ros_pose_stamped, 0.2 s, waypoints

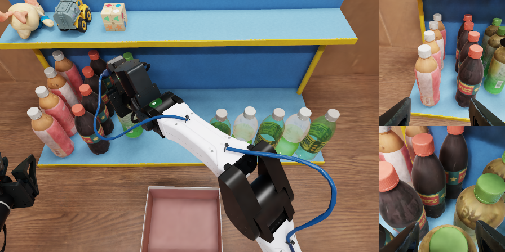R 505 170 214, 67 56 -48, 64 -77 0, 49. L 261 328 276, 96 8 -28, 8 -100 0, 50. Camera 24 -21 741, 56 0 -83, -2 -100 -1
right_pose: {position: {x: 0.5055, y: 0.1700, z: 0.2143}, orientation: {x: -0.810, y: -0.295, z: -0.477, w: 0.173}}
right_gripper: {position: 0.0489}
left_pose: {position: {x: 0.2608, y: 0.3280, z: 0.2758}, orientation: {x: -0.799, y: -0.033, z: -0.600, w: 0.027}}
left_gripper: {position: 0.0501}

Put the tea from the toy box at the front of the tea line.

right_pose: {position: {x: 0.5029, y: 0.1682, z: 0.2074}, orientation: {x: -0.816, y: -0.297, z: -0.467, w: 0.169}}
right_gripper: {position: 0.0507}
left_pose: {position: {x: 0.2609, y: 0.3277, z: 0.2757}, orientation: {x: -0.799, y: -0.032, z: -0.600, w: 0.027}}
left_gripper: {position: 0.0506}
